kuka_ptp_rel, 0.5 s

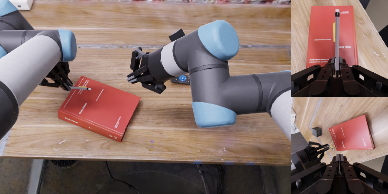R joints -174 -96 124 -138 -55 54, 433 74 265, 23 60 -77, -58 -55 -60, 1. L joints -178 -72 106 -112 -114 118, 503 297 119, -19 -41 -89, -91 41 1, 7. Camera 9 37 878, 51 1 -86, 1 -100 0

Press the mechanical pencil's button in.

R: PTP_REL {A1 4.11, A2 9.18, A3 0.57, A4 -17.75, A5 3.16, A6 7.77}
R: GRIP(0.1)
L: PTP_REL {A1 1.56, A2 1.72, A3 -0.66, A4 4.78, A5 -11.28, A6 1.88}
L: GRIP(0.3)
